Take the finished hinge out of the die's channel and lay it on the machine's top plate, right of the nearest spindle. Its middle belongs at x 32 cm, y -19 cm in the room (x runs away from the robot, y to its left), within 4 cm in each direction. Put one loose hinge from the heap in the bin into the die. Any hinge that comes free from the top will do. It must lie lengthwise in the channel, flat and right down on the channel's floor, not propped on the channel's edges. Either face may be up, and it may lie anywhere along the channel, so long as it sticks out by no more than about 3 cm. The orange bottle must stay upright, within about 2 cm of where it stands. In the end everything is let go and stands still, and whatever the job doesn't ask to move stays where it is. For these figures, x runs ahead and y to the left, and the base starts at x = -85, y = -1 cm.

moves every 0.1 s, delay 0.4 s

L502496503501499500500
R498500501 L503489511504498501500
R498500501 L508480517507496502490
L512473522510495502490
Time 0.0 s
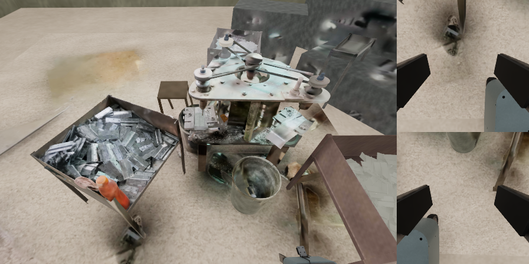C549 R601745281499594534600500503087e608641172 L402746267501593536600499499088e395636159 E500548

L518464529513493502486
L521456533515491503488
L524453535517490503484e555490494
L525452536518490503487e556487499
L524452534517491503484
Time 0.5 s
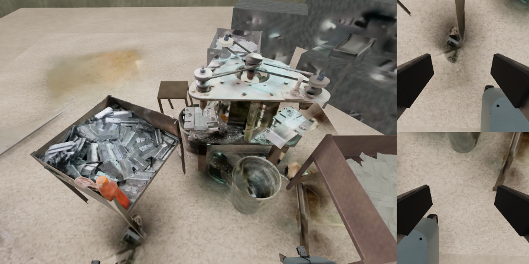C549 R601745281499594534600500503087e609641172 L407737274497589546600501505074e406635157 E500548

L523453533516490503487
L520459529514491503488e504503506
L517464526512494503491e494507507
L513469523510496503492
L510475519508496502494
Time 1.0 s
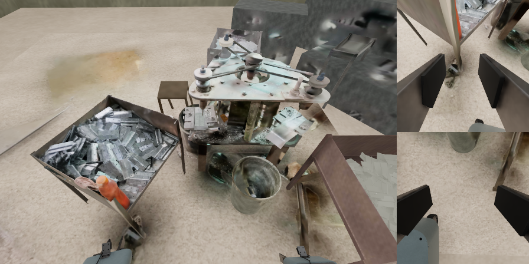C549 R601745281499594534600500503087e609641172 L421713292482570569597502523042e435629155 E500548

L506482513506497501500e484511508
L503488509504498500500e474514507
L502492508
L499495505
L497496503
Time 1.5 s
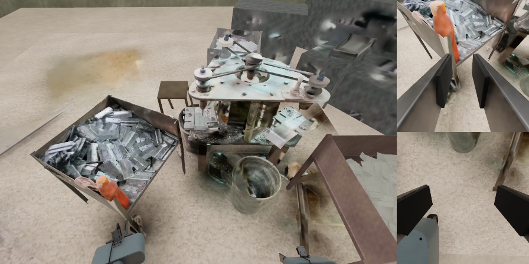C549 R601745281499594534600500503087e609641172 L429698302472556578594501534026e437630157 E500548

L497496503
L498496503
L498496503
L498498502
L498498502
L498497502
L499497502
L499498501
L498498502
L498498502
L499498502
L499498502
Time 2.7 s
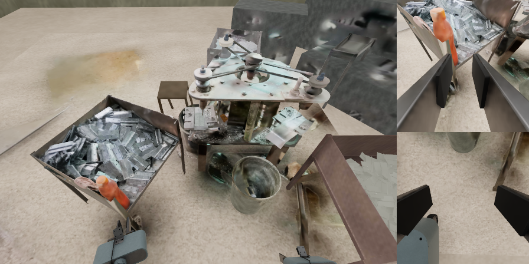C549 R601745281499594534600500503087e609641172 L430696304471554579594500535026e431633160 E500548

L498497502
L498497501
L499498501
L499498502
L498498502
L498497502
L499498502
L499498502
L498497502
L498498501
L498498501 B505501497
L499498502 B510502494
L499498502 B515503492
L498497502 B518504492
L498497502 B519504491
L499498502 B519504490
L499498502 B518504490
L498498502 B518504490
L498498502 B518504490
L499498501 B518504490
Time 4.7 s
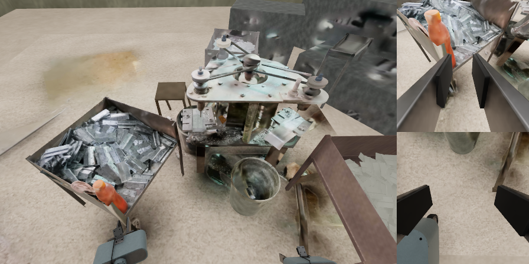C549 R601745281499594534600500503087e609641172 L430696304471554579594500535026e431633159 E500548

L499497501 B519504490
L498498502 B519504490
L498498502 B519505491
L499497502 B519505491
L499497502 B518505490
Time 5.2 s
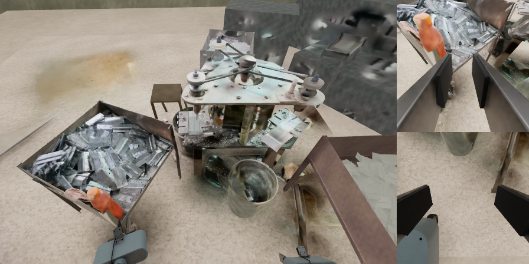C549 R601745281499594534600500503087e609641172 L430696304471554579594500535026e431633159 E500548

L498498502 B518504490
L498498502 B518504490
L499498501 B518504490
L499498501 B519504490
L499498502 B519504490
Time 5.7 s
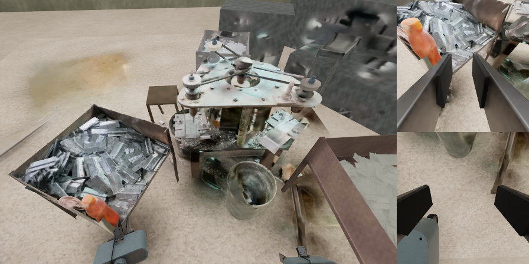C549 R601745281499594534600500503087e609641172 L430696304471554579594500535026e431633159 E500548

L498497502 B519504490
L498497502 B519505490
L499498502 B518505490
L499498502 B518505490
L498498502 B518504491
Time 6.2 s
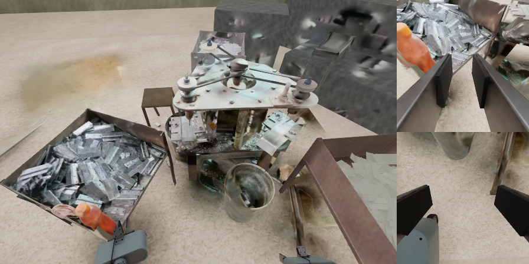C549 R601745281499594534600500503087e609641172 L430696304471554579594500535026e431633159 E500548

L498498502 B518504490
L499498502 B519504490
L499497502 B519504490
L498497501 B519504490
L498498501 B519505490
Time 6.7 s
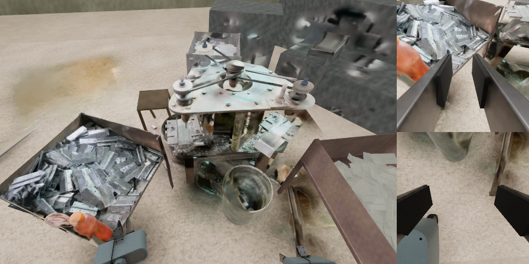C549 R601745281499594534600500503087e609641172 L430696304471554579594500535026e431633159 E500548

L498498502 B518505490
L499498502 B518505490
L499498502 B518504491
L499498501 B518504490
L499498501 B519504490
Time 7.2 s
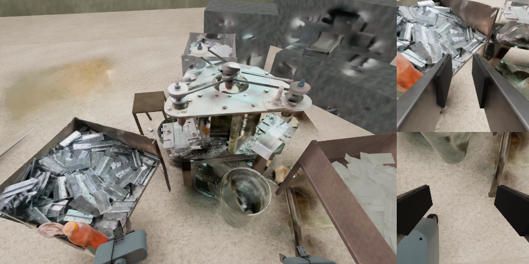C549 R601745281499594534600500503087e609641172 L430696304471554579594500535026e431633159 E500548

B519504490
B519505490
B518505490
B518505490
B518504490
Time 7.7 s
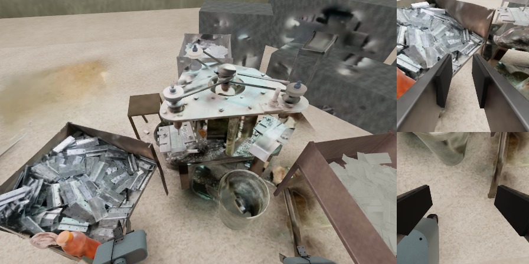C549 R601745281499594534600500503087e609641172 L430696304471554579594500535026e431633159 E500548

B518504491
B519504491
B519504490
B519504490
B519504490
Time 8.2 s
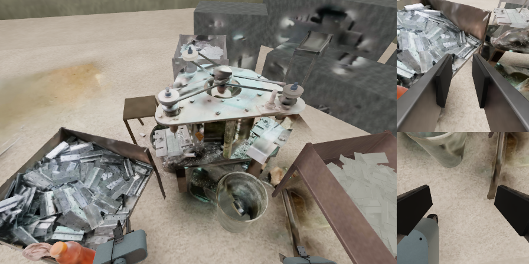C549 R601745281499594534600500503087e609641172 L429696304471554579594500535026e431633159 E500548

B518504490
B518504490
B518504490
B518504490
B519504490
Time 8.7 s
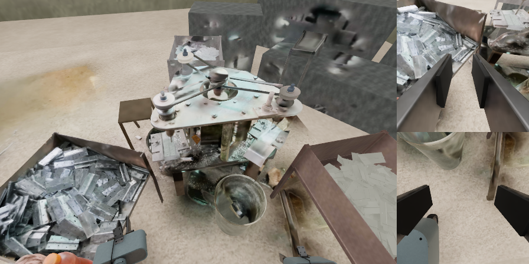C549 R601745281499594534600500503087e609641172 L429696304471554579594500535026e431633159 E500548

B519504490
B519504490
B519504491
B518504491
B518503490
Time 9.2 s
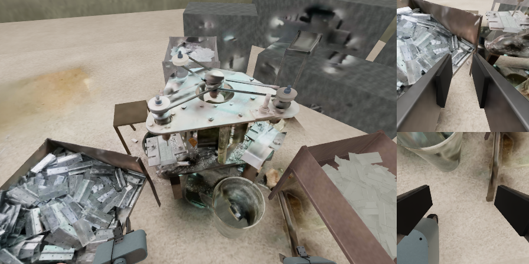C549 R601745281499594534600500503087e609641172 L429696304471554579594500535026e431633159 E500548

B518503490
B519503490
B519503490
B519503490
B519503490
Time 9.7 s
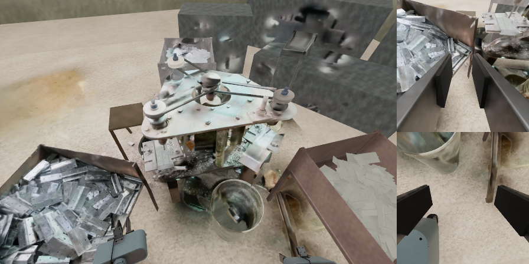C549 R601745281499594534600500503087e609641172 L429696304471554579594500535026e431633159 E500548

B519503490
B519503490
B519503490
B519503490
B519503490
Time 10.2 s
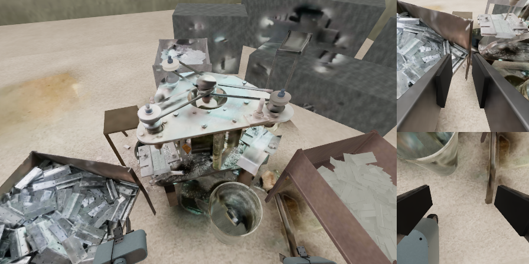C549 R601745281499594534600500503087e609641172 L429696304471554579594500535026e431633159 E500548

B519503490
B518503490
B518503490
B518503490
B519503491
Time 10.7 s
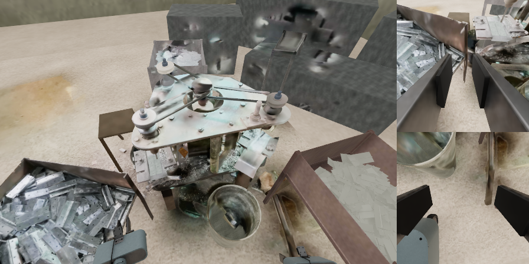C549 R601745281499594534600500503087e609641172 L429696304471554579594500535026e431633159 E500548

B519503491
B519503490
B519503490
B519503490
B519503490
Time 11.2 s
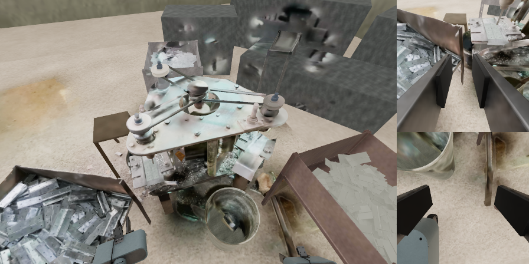C549 R601745281499594534600500503087e609641172 L429696304471554579594500535026e431633159 E500548

B519503490
B519503490
B519503490
B519503490
B519503490
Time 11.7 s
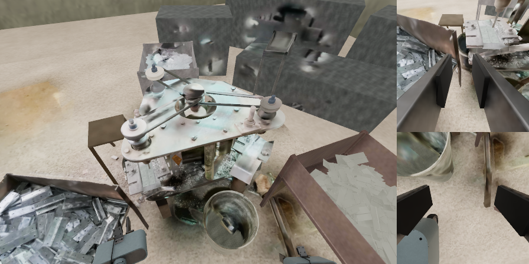C549 R601745281499594534600500503087e609641172 L429696304471554579594500535026e431633159 E500548

B518503491
B518503490
B518503490
B519503490
B519503490
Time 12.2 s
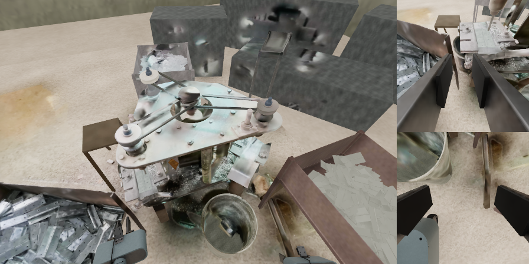C549 R601745281499594534600500503087e609641172 L429696304471554579594500535026e431633159 E500548

B519503490
B514502493
B509501496
hold
hold
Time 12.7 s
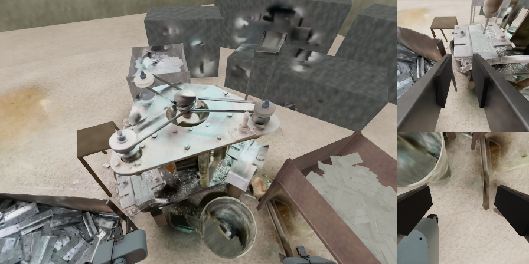C549 R601745281499594534600500503087e609641171 L429696304471554579594500535026e431633159 E500548

hold
hold
hold
L500503505498500500500
L501505511496500499500
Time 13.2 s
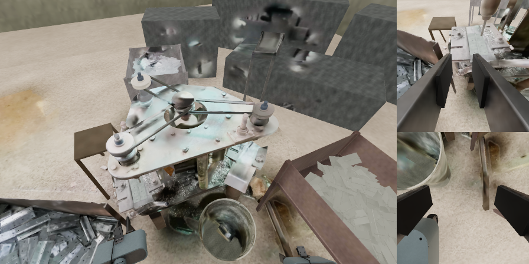C549 R601745281499594534600500503087e609641172 L429696304471554579594500535026e431634160 E500548

L503509524493499497500e492517532
L504514535490499495500e488523550
L505514545488500495500
L504515548487499494500
L504510543490499495500e487514565
L504508534492499496500e477512556
L501504524495500498500
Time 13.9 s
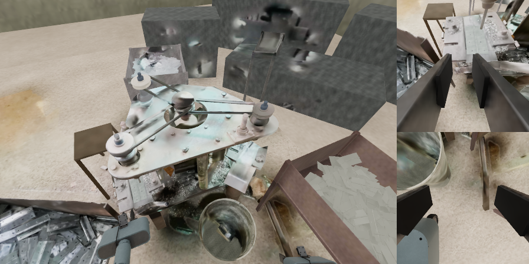C549 R601745281499594534600500503087e609641172 L430702315473566570593501536026e430640175 E500548

L500501516497500499500
L500501507e487503514
L500499502e486503506
hold
hold
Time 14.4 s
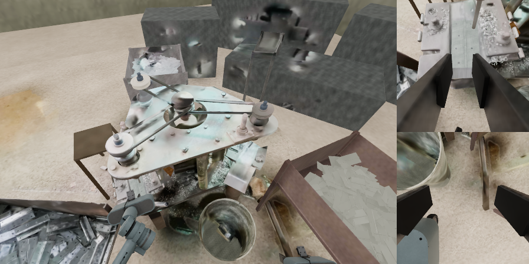C549 R601745281499594534600500503087e609641172 L432708332477579557593500537026e427645201 E500548

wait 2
L500504504
L500508508
L499514513e477503520
L499519516501499500500e472503526
L497515512
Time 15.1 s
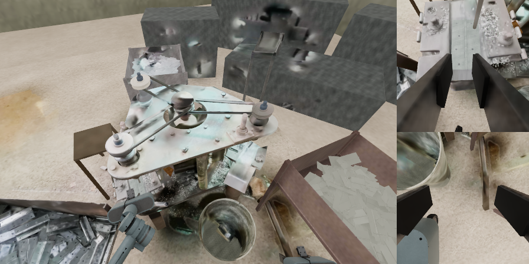C549 R601745281499594534600500503087e609641172 L432709332477580556593501537026e423645205 E500548

L498512505
L499509503e485500511
L499507501e482501511
L499503501
hold
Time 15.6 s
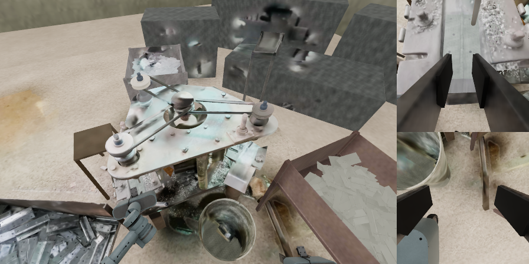C549 R601745281499594534600500503087e609641172 L432717338477579556593500538026e416646213 E500548

hold
hold
L500501500499500501474
L500501500500500500474
L500498500500500500492
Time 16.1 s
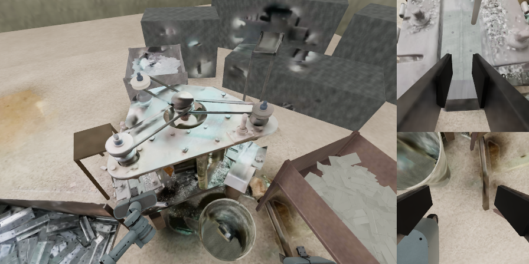C549 R601745281499594534600500503087e609641172 L431718339476579557592500538026e412646216 E500548

L499498499
hold
hold
L502495497498500499496
L504492494497500498496
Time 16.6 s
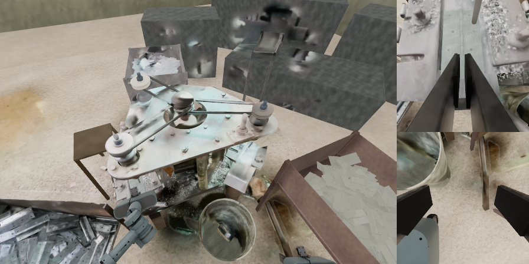C549 R601745281499594534600500503087e609641172 L431718339476579556592501538005e412646216 E500548

L508490482494502497496
L512489471491503496496e490502494
L517478465498503498496e487503480
L518467463505504502496
L518466463509503503496
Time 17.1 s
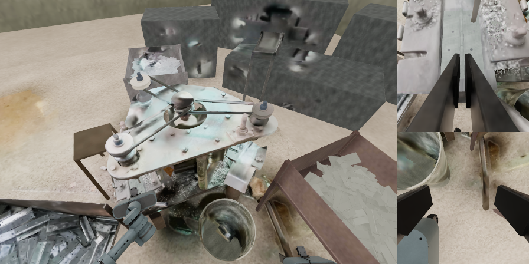C549 R601745281499594534600500503087e609641172 L432716336478582553593501537005e412646214 E500548

L518468466513503504496
L514475471511503504496e489499467
L511481477508502503496e489499478
L508487486506502502496
L505493491503501501496
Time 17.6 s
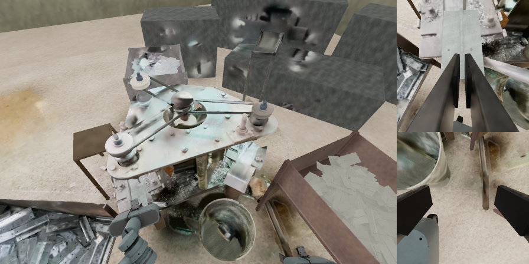C549 R601745281499594534600500503087e609641172 L441701318480579558595501532005e409647201 E500548

L502497496
hold
hold
hold
L503495499501501500496
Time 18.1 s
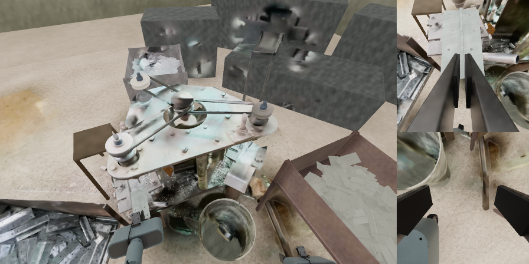C549 R601745281499594534600500503087e609641172 L446693309479570568596501529005e406647190 E500548

L506491498
L512482495503503501496
L518474493505505502496
L525464493506506502496
L530455494507507501496
L530450500507507501496
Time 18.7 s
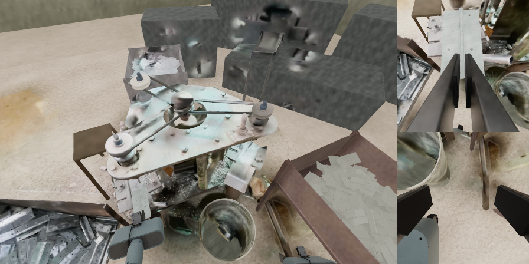C549 R601745281499594534600500503087e609641172 L448690308479568570596501528005e406647189 E500548

L528447506506507501496e526498499
L525453514503507500496e531498506
L519461520500505499496
L512475533496503499496
L506487544493503499496
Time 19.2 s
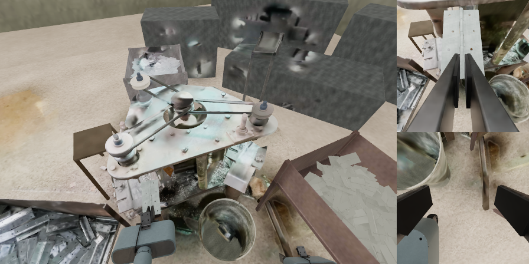C549 R601745281499594534600500503087e609641172 L462667307486559580599502516005e411647189 E500548

L500496553490502499496
L497502559488501498496e510491577
L496501555489500498496e498488577
L497499549491501500496
L497502539493501500496
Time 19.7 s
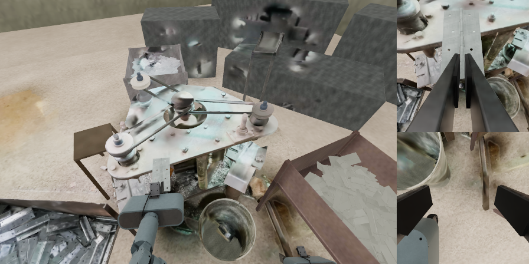C549 R601745281499594534600500503087e609641172 L469654323494565576600502507005e425645204 E500548

L497506529494500499496e486488541
L498507517e475494531
L497509509
L498510502
L499508500e480499509
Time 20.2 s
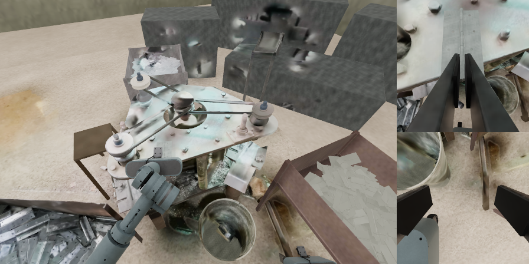C549 R601745281499594534600500503087e609641172 L468657347496579561600501505005e429639234 E500548

L500505500e482499511
L499500502
hold
hold
L500500500500500500515
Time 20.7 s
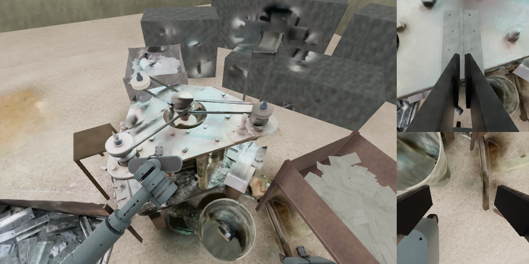C549 R601745281499594534600500503087e609641172 L467661350496579561600501506005e420638242 E500548

L500500500500500500515
L500500500500500500508
hold
hold
hold
L501496496
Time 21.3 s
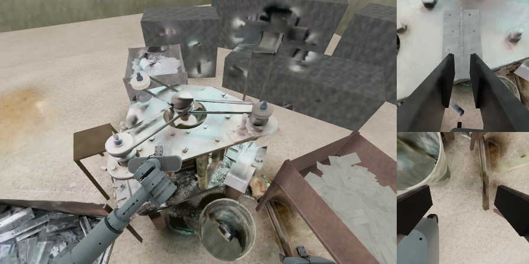C549 R601745281499594534600500503087e609641172 L467661351496579561600501505020e419638244 E500548

L501491493
L499489486503500501500e486502500
L497489478506499501500e480506493
L491496466511497501509
L485503457516495502509
L475513449515493503511
L468519445514491502509e477516418
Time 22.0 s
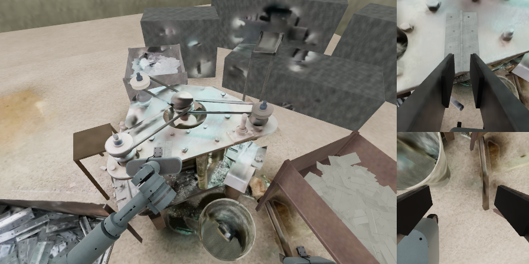C549 R601745281499594534600500503087e609641172 L467657346495577563600501506020e415639241 E500548

L460529453506489501511e488510421
L452538459498487500508
L451536469497487499510
L451537472495487499508e493497460
L452538472495485498510e499496461
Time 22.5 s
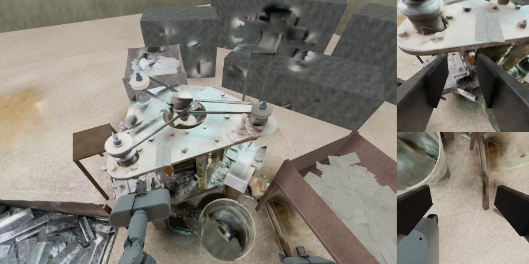C549 R601745281499594534600500503087e609641172 L454661323483558580598501520040e402647213 E500548

L454539469496484498508
L459541468496484499509
L463544466497482499507
L466547465498481499508
L469548464498481500507
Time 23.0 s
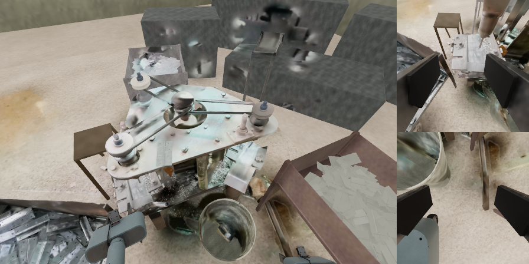C549 R601745281499594534600500503087e609641172 L428680307465563569589500546060e398647190 E500548

L470546464499480501505
L470546464499480502500
L469546464500480503500
L470545464500480504500
L470544465500480505500
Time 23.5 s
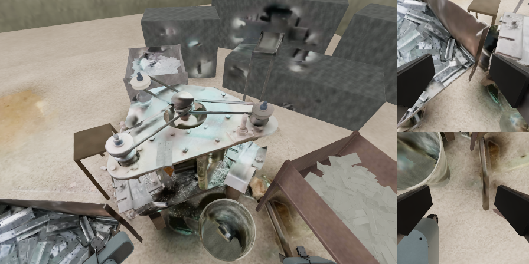C549 R601745281499594534600500503087e609641172 L408705288444566550567501574075e401645180 E500548

L470544466501480505500
L474539470500483504500
L477534475500485503500
L482526481500488503500e499504524
L486520485500490502500e496503522
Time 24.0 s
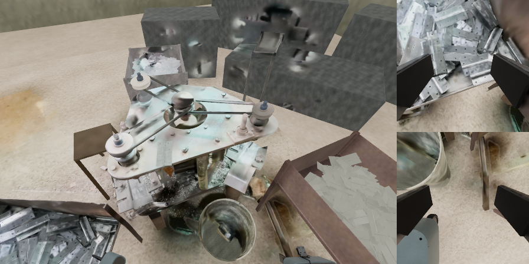C549 R601745281499594534600500503087e609641172 L391730268424561525533503594077e409645181 E500548

L491513492501494501500
L494508495500497501500
L497504498
hold
hold
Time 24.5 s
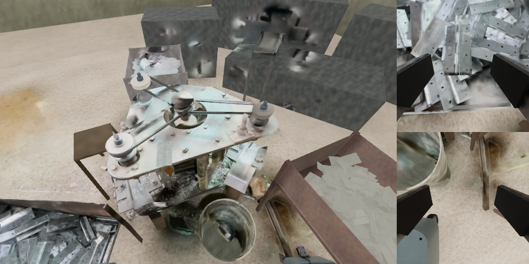C549 R601745281499594534600500503087e609641172 L381745256418556506510504599077e412646191 E500548

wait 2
L496502500501500500500
L492504500502501500500
L483508498504503500500
L477512498506503501500
L480512497504502501500
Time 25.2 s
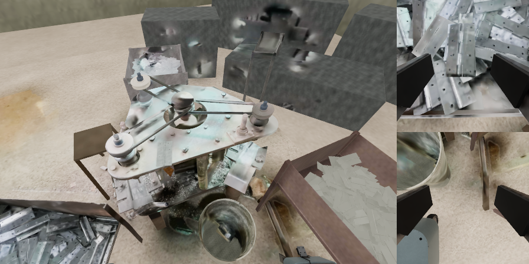C549 R601745281499594534600500503087e609641172 L379746255417556504508504600077e412647193 E500548

L486512500502502500500e489501504
L492510501
L495507501
L497506501
L497506501
